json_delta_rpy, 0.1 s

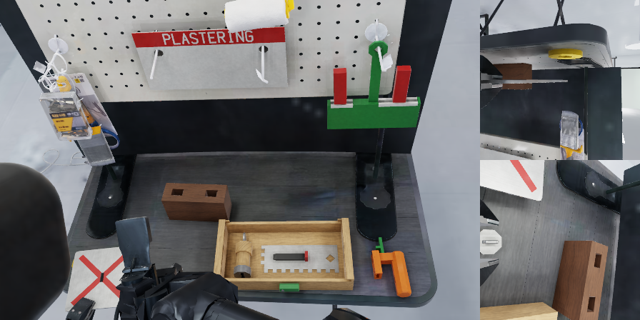R 409 72 68, 66 13 -74, 19 -98 0, 35. L 349 216 46, 96 -27 1, -1 0 100, 3. Camera 9 -202 883, 63 14 -76, 8 -99 -12

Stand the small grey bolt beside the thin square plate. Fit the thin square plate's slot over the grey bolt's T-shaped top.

{"right": {"position": {"x": -1.5, "y": -0.5, "z": 2.9}, "grip": 0.34}, "left": {"grip": 0.00}}
